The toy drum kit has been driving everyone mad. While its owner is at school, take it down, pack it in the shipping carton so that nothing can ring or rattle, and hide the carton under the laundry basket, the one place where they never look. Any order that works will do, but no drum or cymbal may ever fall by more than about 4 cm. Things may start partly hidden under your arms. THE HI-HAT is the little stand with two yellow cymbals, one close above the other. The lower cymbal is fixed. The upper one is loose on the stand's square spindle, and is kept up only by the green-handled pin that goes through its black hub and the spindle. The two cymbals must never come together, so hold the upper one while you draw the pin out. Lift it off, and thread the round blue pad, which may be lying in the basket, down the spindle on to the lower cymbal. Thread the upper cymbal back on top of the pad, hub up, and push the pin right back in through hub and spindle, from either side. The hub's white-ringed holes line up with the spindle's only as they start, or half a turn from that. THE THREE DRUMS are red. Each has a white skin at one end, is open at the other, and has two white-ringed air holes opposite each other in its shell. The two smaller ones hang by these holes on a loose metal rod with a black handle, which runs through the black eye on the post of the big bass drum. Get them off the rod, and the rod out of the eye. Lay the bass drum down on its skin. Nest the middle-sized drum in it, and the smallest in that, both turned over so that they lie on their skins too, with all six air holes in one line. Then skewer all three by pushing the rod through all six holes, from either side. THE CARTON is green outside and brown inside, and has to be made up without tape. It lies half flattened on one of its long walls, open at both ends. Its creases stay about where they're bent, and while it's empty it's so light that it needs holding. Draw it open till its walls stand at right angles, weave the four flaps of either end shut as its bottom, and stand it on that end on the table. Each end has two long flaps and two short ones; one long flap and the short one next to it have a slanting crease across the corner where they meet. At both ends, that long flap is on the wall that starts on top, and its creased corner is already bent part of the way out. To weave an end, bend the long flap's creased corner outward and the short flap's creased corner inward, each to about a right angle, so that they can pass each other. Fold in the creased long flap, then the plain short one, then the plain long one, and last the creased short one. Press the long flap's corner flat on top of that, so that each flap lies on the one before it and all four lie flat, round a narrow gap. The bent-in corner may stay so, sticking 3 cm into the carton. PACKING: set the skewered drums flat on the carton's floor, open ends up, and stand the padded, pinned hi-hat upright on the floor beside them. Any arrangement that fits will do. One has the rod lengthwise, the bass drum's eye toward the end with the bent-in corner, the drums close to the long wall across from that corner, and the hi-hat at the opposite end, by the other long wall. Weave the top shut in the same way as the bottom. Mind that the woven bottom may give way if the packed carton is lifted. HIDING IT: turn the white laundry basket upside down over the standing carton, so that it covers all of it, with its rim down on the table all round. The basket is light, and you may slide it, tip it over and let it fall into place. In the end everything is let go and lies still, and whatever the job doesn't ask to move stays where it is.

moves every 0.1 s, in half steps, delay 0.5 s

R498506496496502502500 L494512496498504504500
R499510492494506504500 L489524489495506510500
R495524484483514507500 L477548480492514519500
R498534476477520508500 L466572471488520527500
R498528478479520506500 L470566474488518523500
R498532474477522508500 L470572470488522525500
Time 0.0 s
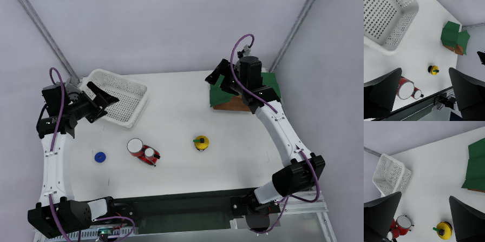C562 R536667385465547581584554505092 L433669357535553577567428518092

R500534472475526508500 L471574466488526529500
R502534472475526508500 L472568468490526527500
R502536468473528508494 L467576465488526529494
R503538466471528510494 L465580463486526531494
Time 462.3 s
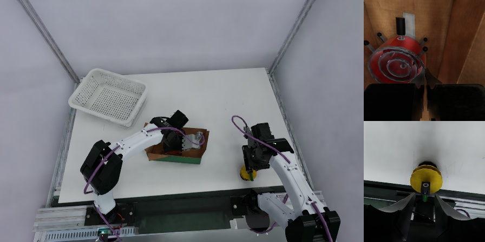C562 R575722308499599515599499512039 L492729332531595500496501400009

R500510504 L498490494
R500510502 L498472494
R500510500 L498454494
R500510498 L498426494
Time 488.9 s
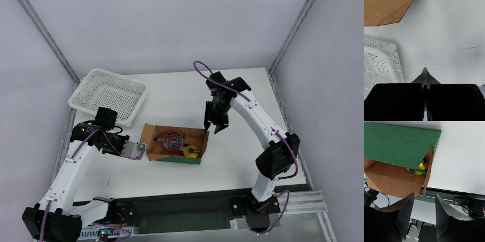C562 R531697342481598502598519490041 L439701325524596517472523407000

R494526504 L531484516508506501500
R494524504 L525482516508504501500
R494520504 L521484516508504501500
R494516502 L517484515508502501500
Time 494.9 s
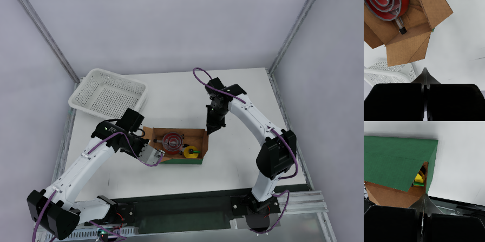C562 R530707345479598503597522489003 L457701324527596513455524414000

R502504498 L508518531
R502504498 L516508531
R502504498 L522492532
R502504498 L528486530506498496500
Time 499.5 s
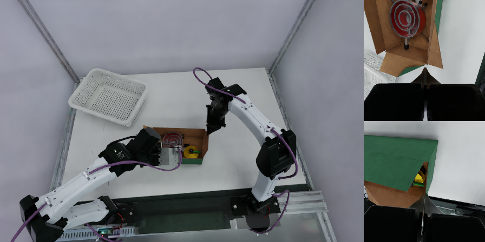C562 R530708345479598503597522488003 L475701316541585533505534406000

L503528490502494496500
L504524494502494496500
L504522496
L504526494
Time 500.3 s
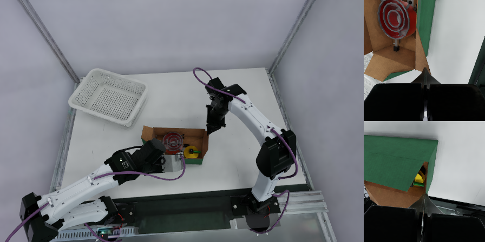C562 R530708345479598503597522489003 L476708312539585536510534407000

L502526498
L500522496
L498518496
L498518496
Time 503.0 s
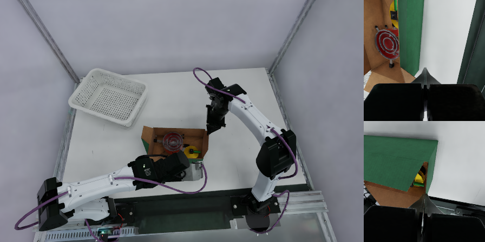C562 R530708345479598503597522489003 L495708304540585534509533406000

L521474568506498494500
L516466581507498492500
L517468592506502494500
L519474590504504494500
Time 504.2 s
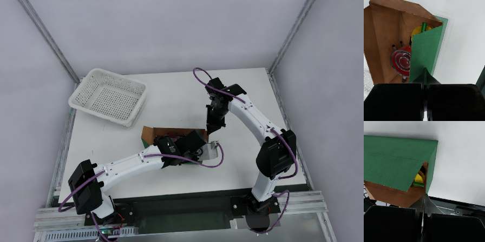C562 R530708345478598503597522489003 L507711322536587534513531406000

L502514530
L498518524
L496520522
L492524519
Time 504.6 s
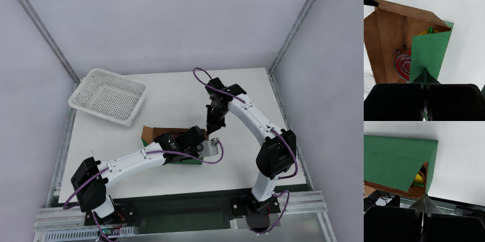C562 R530708345478598503597522489003 L509712326538586535513532406000

L492520519
L491516517
L491512515
L491510513
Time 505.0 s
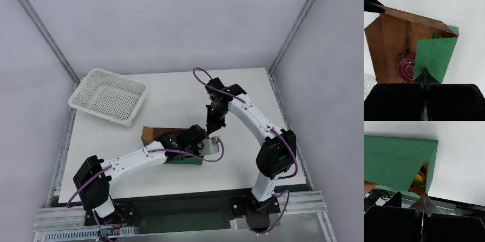C562 R530708345479598503597522489003 L510714328540585536513534407000

L489510513
L489510513
L489510513
L489510511
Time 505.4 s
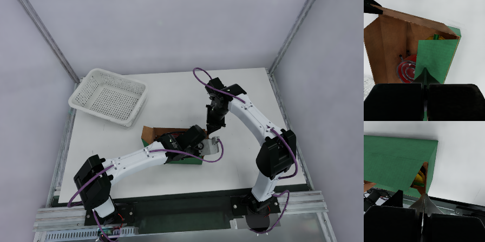C562 R530708345479598503597522489003 L510715329540584536513534407000

L489510511
L489510511
L489510511
L489510511
L489510511
L489508507
L492506501
L496502498
L496502498
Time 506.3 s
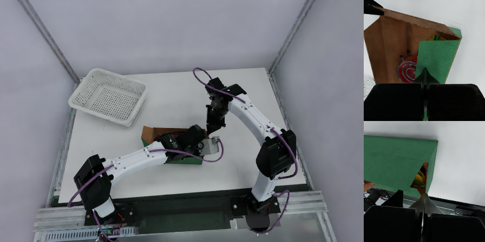C562 R530708345479598503597522489003 L511715330540584537513534407000

L496502498
L496502498
L496502498
L496502496
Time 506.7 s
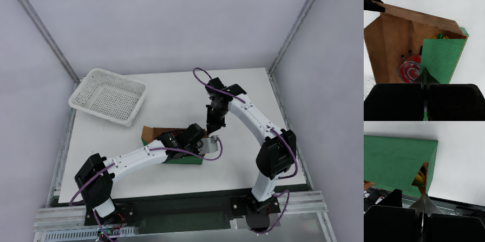C562 R530708345479598503597522489003 L510716331539584537512535407000

L496502498
L496502496
L496502496
L496502496
L496502498
R502502498498500498514 L496502498
R502502498498500498513 L496502498
R502502498498500500512 L496502496
R493492508504504506500 L496502496
R489484513507506509500 L496502496
R487482517509508509500 L496502498
R487482517509508509517 L496500496
R487482517509508509517 L496500496
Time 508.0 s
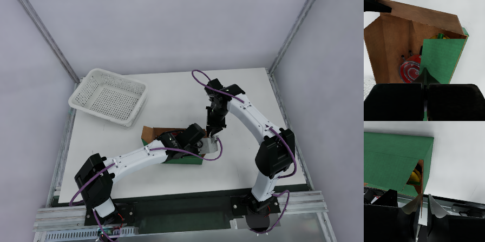C562 R532709343482598499598517491015 L510716331540584537512535407000

R485482517509510511512 L496500496
R481482519509510513500 L496502498
R479482518509510513500 L496500498
R478480520509510513500 L496500496
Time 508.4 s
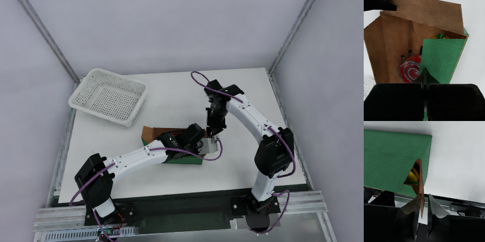C562 R532710343484599498598516493018 L510716331540584537512535407000

R478480520509510513500 L496500496
R478480520509510515500 L496500496
R478480520511510515500 L496500496
R478480522511510515500 L496500498
R478480522511510515500 L496502498
R480466525511510515500 L496502498
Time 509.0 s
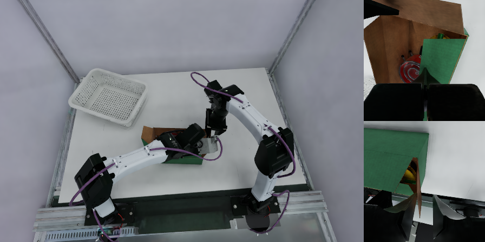C562 R533710342486599496599514493032 L510716331540584537512535407000

R482454525511510515500 L496500496
R496432528515510513500 L496500498
R508412533519510513500 L496502498
R534424529529508510500 L496500498
R560446523535508509500 L496498498
R573462516542506505500 L496498498
R577468516550504506493 L498480502
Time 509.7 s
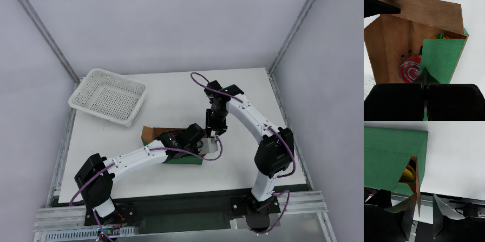C562 R534710341486599495599514493032 L510716331540584537512535407000

R572472528556502506493 L500460504
R573480536558502506495 L501442508
R553480544552504508500 L509438513
R553480546554502508486 L531426518504500494500
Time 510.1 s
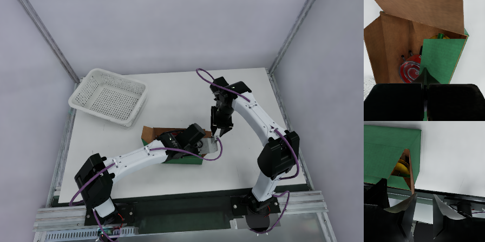C562 R541705340488599498599512495032 L510716331540584537512535407000

R554480548556502506486 L547422518502500494500
R569484541560502505489 L561414521
R555474546556502506500 L551426514502500494500
R554470550558500504494 L556436506
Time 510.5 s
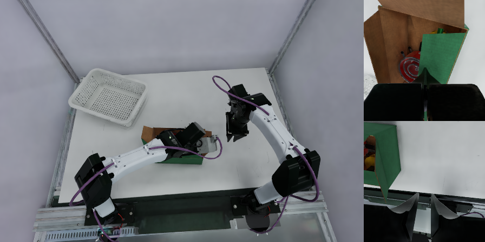C562 R555706336492599510600508498026 L508714331537586535511533406000

R558472553560498505495 L562446497
R571480548560498503500 L582444498
R555472546556498504500 L571454495
R554464552560494503496 L569470489
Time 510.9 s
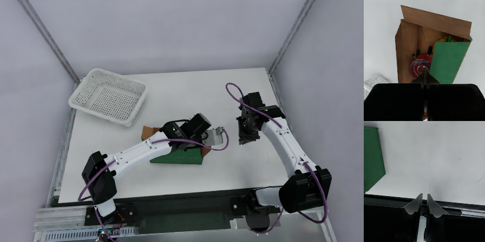C562 R567709334494597522600506500012 L514705335538585536512534407000

R556466554562492503500 L569482487
R566472549560494503500 L581486490504496496500
R552464552556494502500 L569518489504496496500
R530454558552490502500 L545544487504496496500
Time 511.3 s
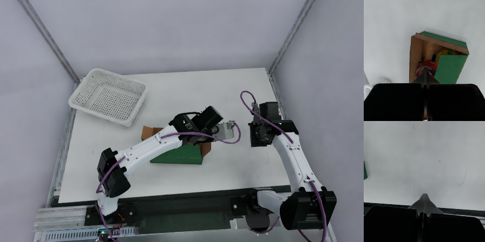C562 R579712332498594535600502501002 L524699337539585535511533406000

R509452563546490502500 L525532494504494496500
R502452558542492503500 L512514503507494492500
R500452554538498505500 L482506503504492498500
R498450552536500507500 L456502501502494500500
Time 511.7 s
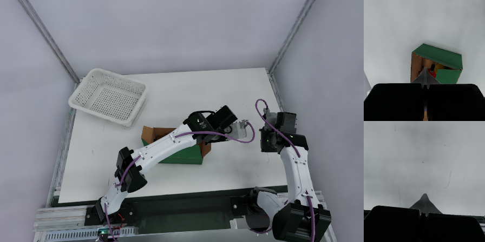C562 R590714330500589546600500501000 L534699337539586534510533406000

R498450550534502507500 L428492498502494502500
R498452550534502507500 L411478503502494502500
R498452548534502507500 L407466513504494498500
R498452548534502507500 L416470518506494494500
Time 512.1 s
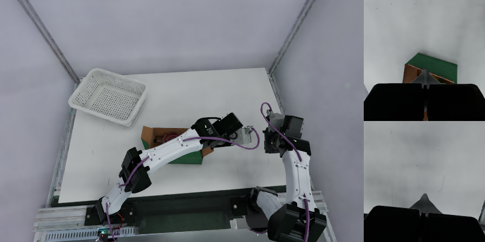C562 R593715332499586551600498506000 L540706336541585534509533406000

R500452548534504507500 L431482515509496493500
R498452548534504505500 L463478511509500491500
R498452548534504505500 L489478511511502487500
R498452548532504504500 L505476512511502483500
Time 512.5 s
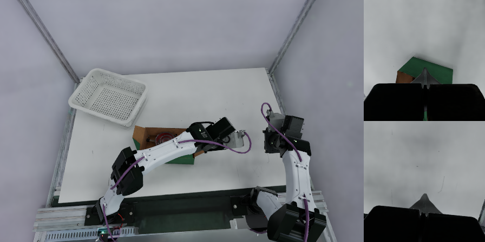C562 R593715332498585552600498507000 L531711334538587532509531406000

R498452548532504506500 L503480512511502485500
R500452548532504506500 L499480512511500487500
R500452548532504506500 L495478514509500491500
R498452548532504506500 L493480514509498491500
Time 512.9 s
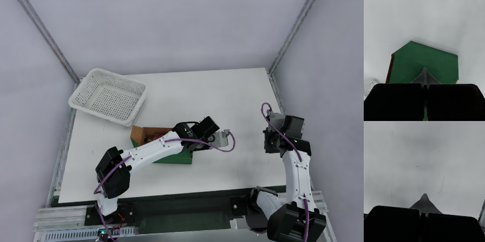C562 R593715332498585552600498507000 L518715335533589532511530405000

R498452548532504506500 L491484511509498493500
R498452548532504506500 L489486511508498495500
R498452548532504506500 L487488511506498496500
R498452548532504506500 L487486511506496498500
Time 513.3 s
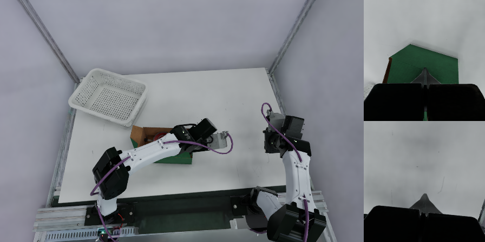C562 R593714332498585552600498507000 L518717334537587533510531406000

R500454546530504504500 L487484511506496498500
R501460540526504504500 L485482509506496500500
R504468532520502502500 L485480509504496500500
R504474526516502501500 L485480509504496500500
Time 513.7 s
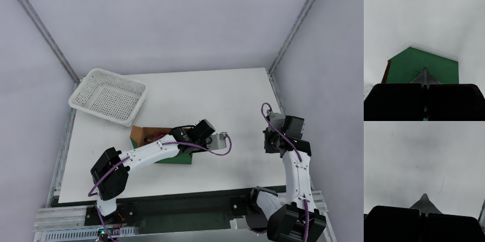C562 R593714332498585553600498507000 L519718335540585533510532406000

R506476525514502499500 L485480509504496500500
R506478523512502499500 L485480509504496500500
R504478522512502499500 L485480509504496500500
R504478522512502499500 L485480509504496500500
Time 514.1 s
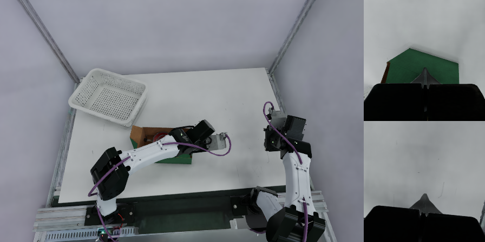C562 R592712335496581559600500507000 L519719335540585534510532406000

R504478522512502499500 L485480509504496500500
R506478523512502499500 L487480507
R504478522512502499500 L492482503
R504480520512502499500 L498488500
R505480516510502499500 L500494500
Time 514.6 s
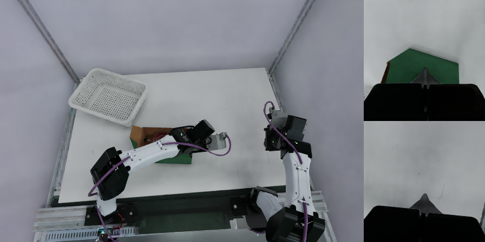C562 R592711335496580559600501507000 L519719335540585534511532406000

R505482516510502499500 L502494500
R505482514508502499500 L502494500
R503484514508502499500 L502494500
R503484514508502499500 L502496500
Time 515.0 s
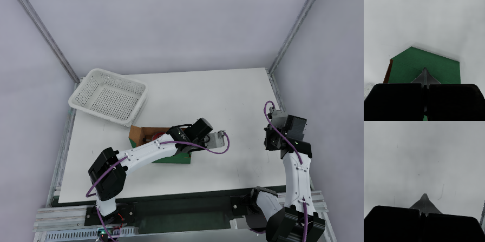C562 R592711336496580560600500506000 L517717336540585535512533406000

R503484514508502499500 L502496500
R505484514508500499500 L502496500
R505484514508500499500 L502494500
R503484512508500499500 L502496500
R503486512506500498500 L502494500
R503486512506500498500 L502496500
R503486512506500498500 L502494500
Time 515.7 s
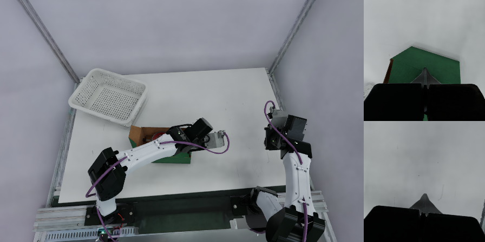C562 R592711336496579561600501506000 L517717336540585535512533406000

R503486512506500498500 L502496500
R503486510506500498500 L502482500
R503486510506500498500 L502468500
R503488510 L492446503
R503488510 L484422505
R503488508 L469414508
R503488508 L459416509504500494500
R501490508 L457442509504500494500
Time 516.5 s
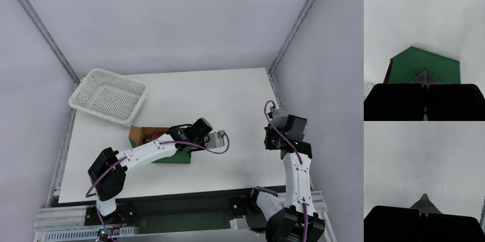C562 R592710337496579562600500506000 L517717336540585535512533406000

R501490508 L461468505
R501490508 L480492500
R501490508 L492508495498506498500
R503490508 L510518495498506496500
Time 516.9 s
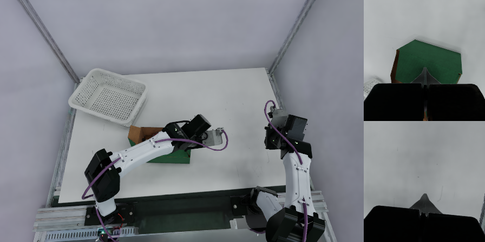C562 R592710337496578562600500506000 L512710336537586535512533406000

R502490506 L516522497500506494500
R502494504 L518530499501506492500
L522528504503506488500
L527514508505506484500
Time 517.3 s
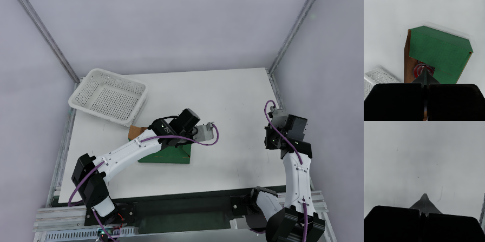C562 R592710337496578562600500506000 L503704338536585538515535408000

L531508510505506482500
L535502511507506483500
L535502511505506482500
L536506507505506484500
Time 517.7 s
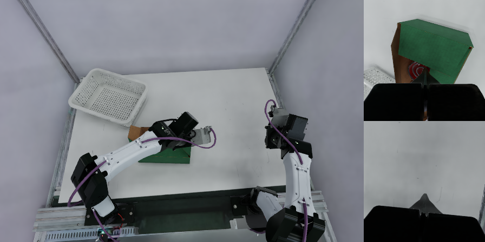C562 R593709338497577563600500506000 L500710336532588535512533406000

L536504507503506484500
L536506505503506484500
L538510505503506484500
L538510503503506486500
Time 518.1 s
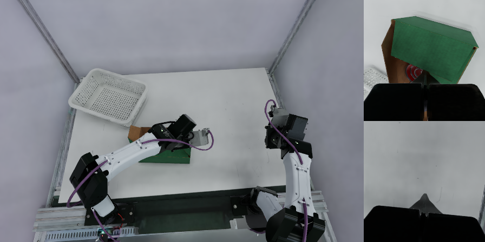C562 R592709338497577563600500506000 L499714337532588536513534407000

L538506503501508486500
L540504503501508486500
L538502503501508486500
L540502501501508486500
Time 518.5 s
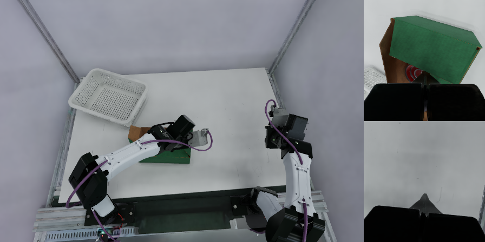C562 R593709338496577564600500506000 L498715337532587537513534407000

L538502501501508486500
L538502501501506486500
L538502501501506488500
L538500499499506488500
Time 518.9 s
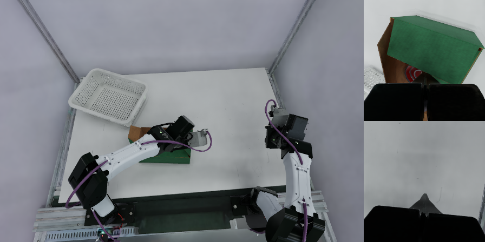C562 R593709338497577564600500506000 L498716337533587537513535407000

L538500499499506488500
L536500501499506488500
L536500501499506488500
L538500499499506488500
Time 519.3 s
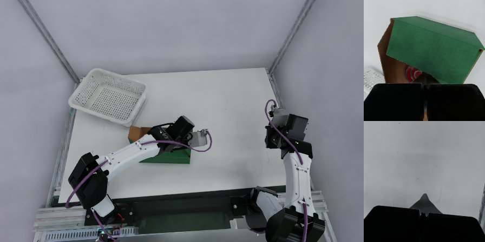C562 R593709338497577564600500506000 L498716338533587538513535407000

L536500499499506488500
L538500499499506488500
L538500499499506488500
L538500499499506488500
L538500501499506488500
L538500501499506488500
L534500501501506488500
L532500502501506488500
L532500502501506488500
L530502502499506490500
L528502500499506490500
L528502500499506492500
L528502498499506492500
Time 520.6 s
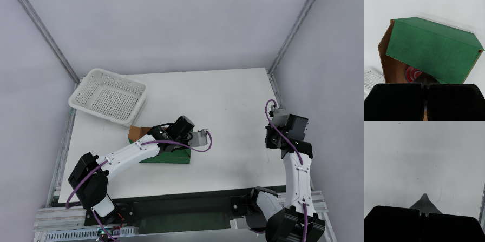C562 R593709338497577564600500506000 L498716338534586538513535407000

L522482498499506484500
L516462497500506478500
L508428495499506466500
L500396496501506456500
L516396495500506446500
L535416491498508442500
L561450485494510441500
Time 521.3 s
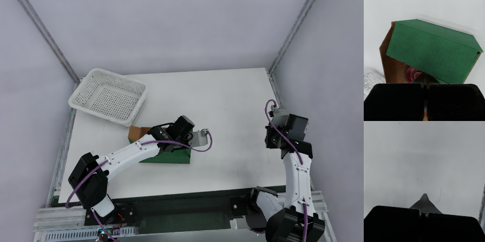C562 R593709338497577564600500506000 L499716337536586537513535407000

L581468488493510437500
L587480495495508435500
L588478499497506430500
L576472504501504438500
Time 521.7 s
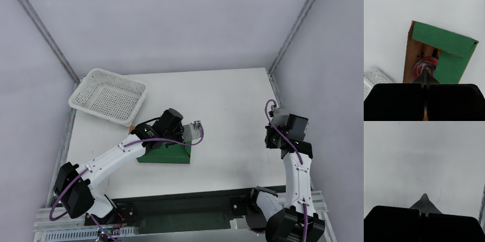C562 R593709338497577564600500506000 L497702338550577540520534408000

L568462507504504446500
L553456510507504458500
L544458507506506468500
L532476504506506476500
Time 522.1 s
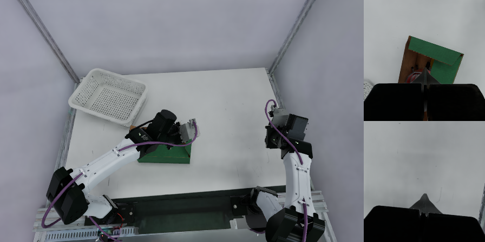C562 R593709338497577564600500506000 L503702336566566535525525406000

L524490502504506480500
L516506501503504484500
L512514499501504486500
L510510503503504486500
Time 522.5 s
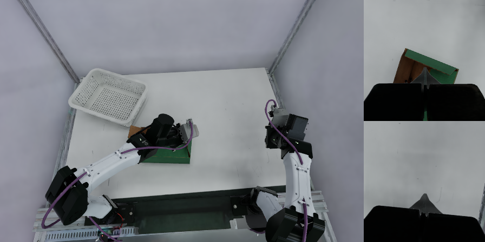C562 R593709338497577564600500506000 L508703336576554536529520407000

L506506504503504486500
L502504506503506486500
L500504504503506486500
L500502504505506486500
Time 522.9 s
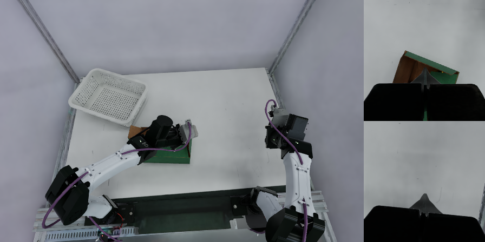C562 R593709338497577564600500506000 L509705336578552536530520407000

L504500502507508486500
L510492501507508486500
L514486503509508487500
L514486503509508487500
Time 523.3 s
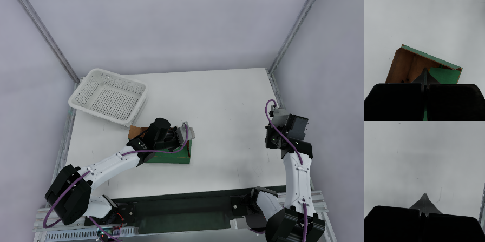C562 R593709338497577564600500506000 L506710336578552536531518407000

L512492501509508489500
L512492501507508488500
L512494499505508490500
L514496497505508490500
